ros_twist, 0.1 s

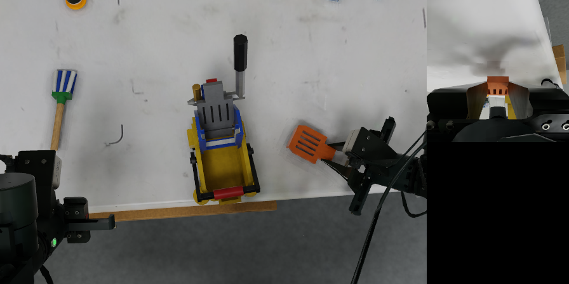R 409 -179 33, 38 72 -58, -88 47 1, 27. L 320 244 150, 42 0 -91, 0 100 0, 26. Camera 261 33 759, 24 -1 -97, -2 -100 0

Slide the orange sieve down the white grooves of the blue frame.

right_twist: {linear: {x: -0.003, y: -0.001, z: -0.005}, angular: {x: 0.00, y: 0.00, z: 0.00}}
right_gripper: {position: 0.000}
left_twist: {linear: {x: 0.000, y: 0.000, z: 0.000}, angular: {x: 0.00, y: 0.00, z: 0.00}}
left_gripper: {position: 0.027}
